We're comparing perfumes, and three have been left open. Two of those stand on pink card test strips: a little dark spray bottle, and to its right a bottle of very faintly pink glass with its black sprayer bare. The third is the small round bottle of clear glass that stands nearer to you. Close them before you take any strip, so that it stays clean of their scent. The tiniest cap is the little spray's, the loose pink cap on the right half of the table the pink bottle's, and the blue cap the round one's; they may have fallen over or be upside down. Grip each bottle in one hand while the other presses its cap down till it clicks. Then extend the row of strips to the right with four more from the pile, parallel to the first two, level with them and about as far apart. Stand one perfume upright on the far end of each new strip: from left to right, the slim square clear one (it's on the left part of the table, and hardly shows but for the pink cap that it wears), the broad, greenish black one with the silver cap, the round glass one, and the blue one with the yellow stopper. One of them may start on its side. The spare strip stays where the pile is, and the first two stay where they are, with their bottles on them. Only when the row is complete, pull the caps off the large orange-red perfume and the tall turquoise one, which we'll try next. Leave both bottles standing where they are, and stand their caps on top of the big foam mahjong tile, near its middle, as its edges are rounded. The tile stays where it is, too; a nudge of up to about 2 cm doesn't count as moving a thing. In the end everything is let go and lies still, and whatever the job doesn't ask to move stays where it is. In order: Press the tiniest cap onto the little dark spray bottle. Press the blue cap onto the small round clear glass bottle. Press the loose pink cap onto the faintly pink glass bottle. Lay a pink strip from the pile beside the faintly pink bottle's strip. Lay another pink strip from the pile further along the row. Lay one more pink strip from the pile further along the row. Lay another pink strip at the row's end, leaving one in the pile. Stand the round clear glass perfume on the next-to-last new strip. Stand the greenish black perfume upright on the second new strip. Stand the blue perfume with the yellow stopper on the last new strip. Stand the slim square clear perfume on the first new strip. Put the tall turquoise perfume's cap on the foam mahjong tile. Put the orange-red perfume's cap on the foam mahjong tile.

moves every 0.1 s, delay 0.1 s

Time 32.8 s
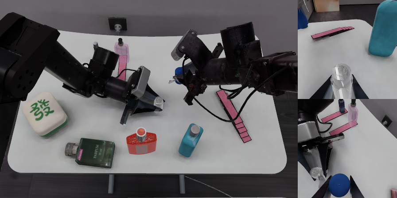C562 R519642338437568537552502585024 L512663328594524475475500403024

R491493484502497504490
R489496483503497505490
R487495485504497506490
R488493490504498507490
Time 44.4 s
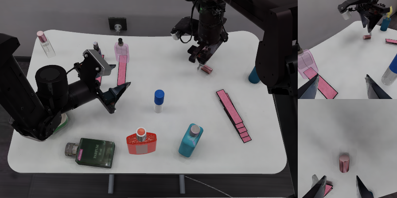C562 R543660361510599490561501579042 L484649346574525562564499423065

R503503499 L489492523503477496500
R502499499 L492494523503477497500
R502499498 L493496523503476497500
R502499498 L495497522503476498500
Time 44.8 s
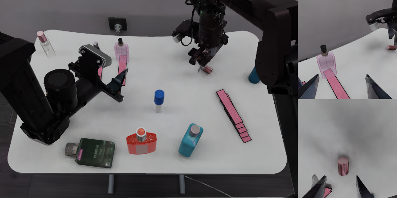C562 R544662361510599490562501579042 L481648353558522579581499441065

R502499498 L495498521502477499500
R502499498 L496499514502484499500
R501499498 L496502511501484499500
L497502511501483499500
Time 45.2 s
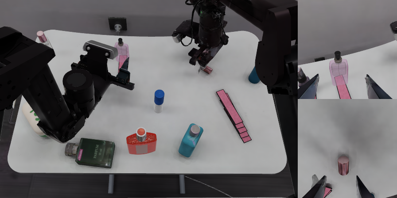C562 R544662361511599490562501579042 L480648360536519591593500463065

L497499508502486499500
L496503505501492500500
L497505505501496500500
L500504505
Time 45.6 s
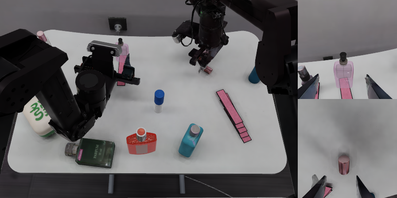C562 R544662361511599489562501579042 L480649362523519596597501477065

L500503505
L499503506
L498501505
L499499503
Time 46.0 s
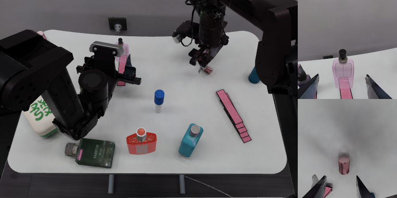C562 R544662361511599489562501579042 L480652364522519596598501478065

L500497501
L499497501
L499497500
L499497500
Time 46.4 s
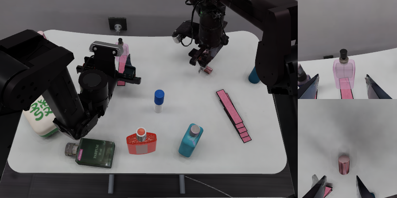C562 R544662361511599489562501579042 L480652365521519596598501478065

L499498500
hold
hold
hold
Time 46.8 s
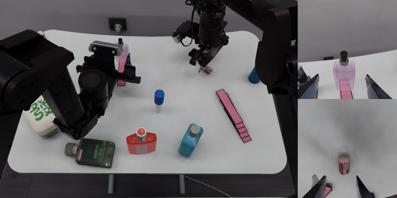C562 R544662361511599489562501579042 L480652365521518596598500478065

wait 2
R500507502501500501500 L502506505
R500515504502499501500 L504511510
R499518504 L504515513
R499517504 L503514512
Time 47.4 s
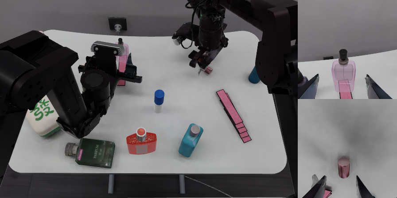C562 R544664361511599490562501578042 L481654366521517596598500479065

R499515502501499501500 L502511509499500499500
R500514500 L503509507
R500512501 L503508506
R500510501 L502509505
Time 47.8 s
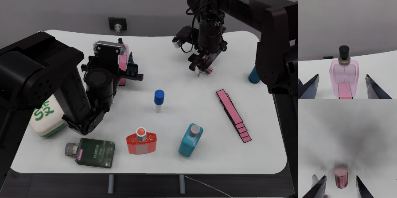C562 R545668361510599492562500578042 L481658370519517597598500480065

R500509500 L502507505
R499508500 L502507505
R499506500 L503507505
R499506500 L502507504
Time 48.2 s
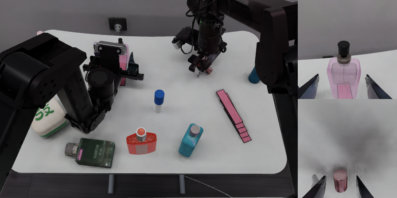C562 R545669362510599492562500579042 L481661372519517597598500480065

R499505500 L502504502
R500505500 L501502501
R500503500
R499502500
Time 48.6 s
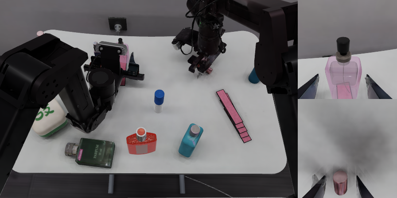C562 R545670362510599492562500579042 L482662373519517597598500480065

hold
hold
hold
hold
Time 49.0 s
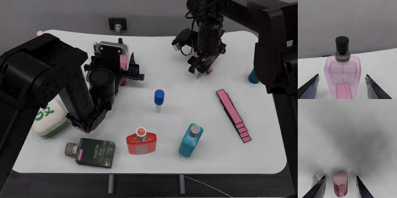C562 R545671362510599492561500579042 L482662373520518596598500480065

hold
R500500500501500501467 L500500500500500500462
R500500500501500501467 L500500500500500500462
R500499500500500500479 L500500500500500500476
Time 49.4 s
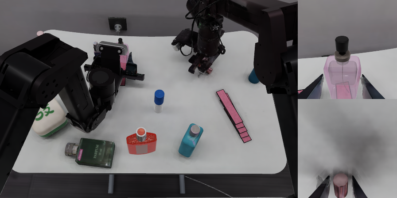C562 R544671362510599492561500579024 L482662373520518596598499480046

R500498499500500500491 L500500500500500500490
R500499499500500500491 L500500500500500500490
R500500499500500500491 L500500500500500500490
hold
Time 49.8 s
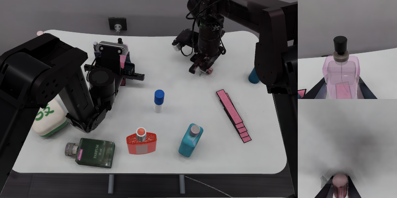C562 R545671361510599492562500579018 L482662373520518596598499479039

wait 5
R500491500
R500483500
R495479501501498506490
R490479502501495513490
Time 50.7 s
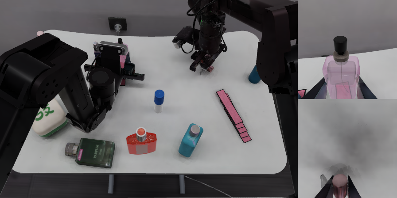C562 R545669362509599492562500579018 L482662373520518596598499479039

R486484503502493518490
R486487504502492519490
R483488505504491520490
R481487505505491520490
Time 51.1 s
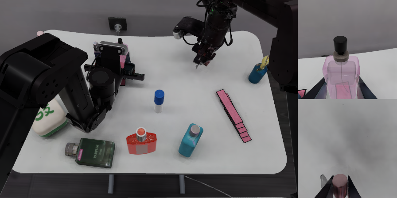C562 R540661363488599494554511583018 L482662373520518596598499479039

R477487507506491520490
R475488508507492520490
R473489508507492521490
R471488508507491521490
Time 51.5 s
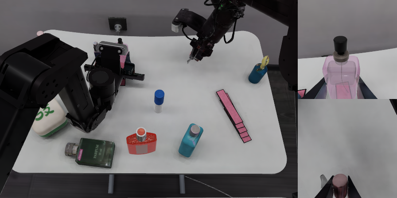C562 R532657364464593498542518589018 L482662373520518596598499479039

R470487508508491521490
R469488507508491520490
R468487507508492520490
R467486506508491521490
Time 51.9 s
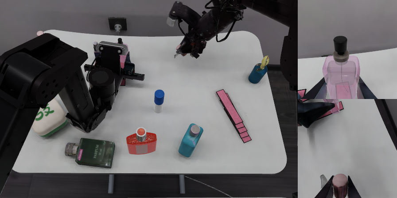C562 R521653367443582501529519594018 L482662373520518596598499479039

R467486505507491521490
R468487505507491521490
R470489505506491521490
R471488506506491521490
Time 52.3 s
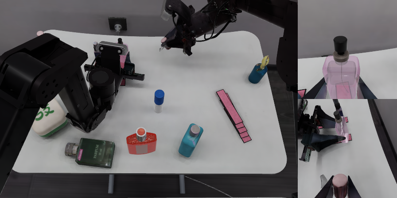C562 R510648368424565501515516598018 L482662373520518596598499479039

R473487506506491522490
R475486506506491521490
R483491504504494514490
R485491504504493514490
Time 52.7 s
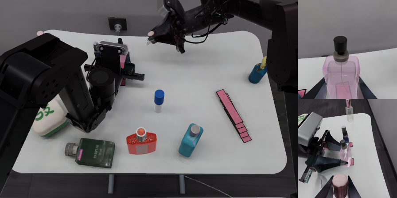C562 R501644370411545496502512599018 L482662373520518596598499479039

R483489505504492517490
R483489503504490520490
R484489502505489520490
R489491501504490517490
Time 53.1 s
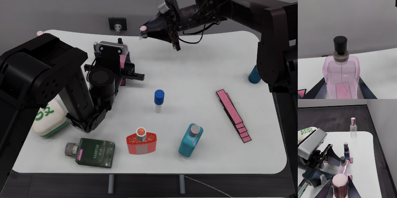C562 R495640372404527490491505599018 L482662373520518596598499479039

R492493500503491515490
R496496499501495509490
R498498498500497505490
hold
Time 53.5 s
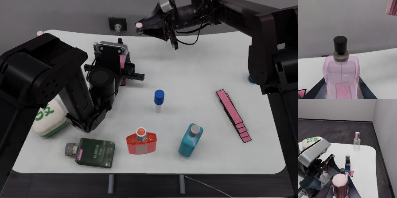C562 R493638373402514483483500599018 L482662373520518596598499479039

hold
hold
hold
hold
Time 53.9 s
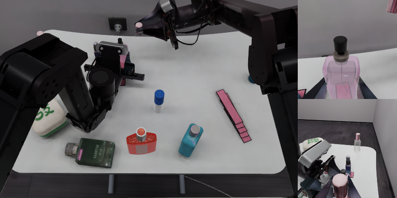C562 R493638372402513482482500598018 L482662373520518596598499479039

hold
hold
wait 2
R497500500
R494500500
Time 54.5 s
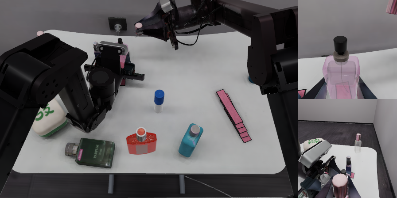C562 R493638372402512482482500598018 L482662373520518596598499479039

R493500499499500499490
R494501499
R494502499
R495502501
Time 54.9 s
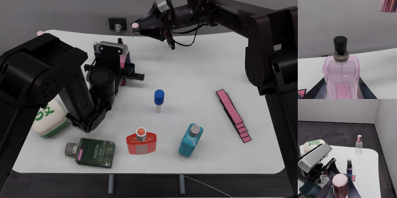C562 R490637372403511481481501598018 L482662373520518596598499479039

R494501501
R493500501499502499490
R494501501
R494498502
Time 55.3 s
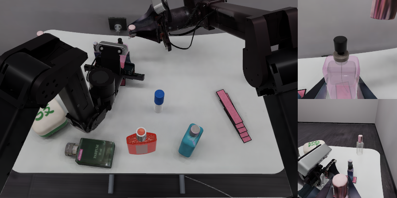C562 R488639371403511480481503598018 L482662373520518596598499479039

R493496502
R494496502
R494496502501502498490
R494496502
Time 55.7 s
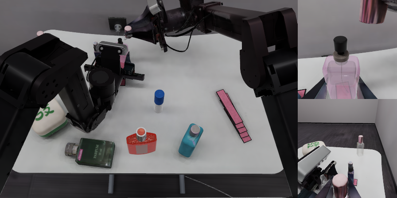C562 R486639371403511480481504598018 L482662373520518596598499479039

R494496502
R493495502500502499490
R493496502
R494496502
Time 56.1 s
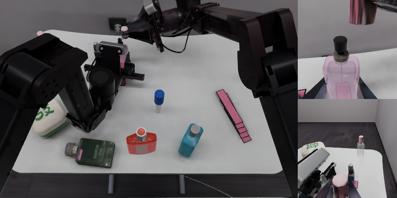C562 R483639370403512481481505598018 L482662373520518596598499479039

R494496502
R494497502
R494497502501502499490
R497497503
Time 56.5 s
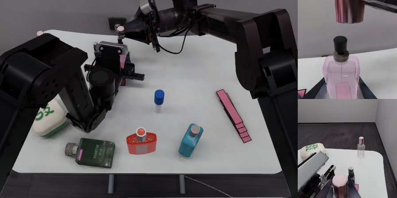C562 R481638370403512481481506598018 L482662373520518596598499479039

R499498503
R500501503
R500503504
R500505504
